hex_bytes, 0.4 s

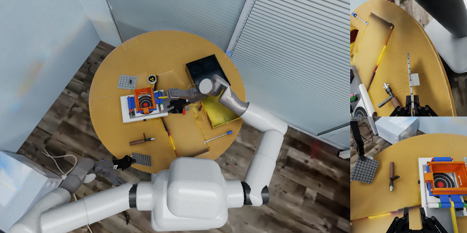R -27 984 363, -70 71 -13, -18 1 98, 18. L -223 1141 117, 68 70 22, -42 61 -67, 4. Camera 1227, 0 95 31, 100 0 0

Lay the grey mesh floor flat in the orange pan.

800800800800800800C0085375C77C7FF7F77EBFFF
